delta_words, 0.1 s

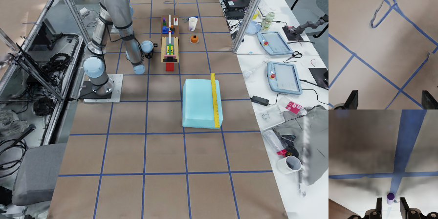R -132 979 1181, -1 61 79, -100 0 -2, 28. L -79 712 1729, 0 100 0, 63 0 -77, 87. Camera 997, -1 87 49, 100 1 0

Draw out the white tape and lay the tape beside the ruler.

R up 5 near 5 close 1 L open 1
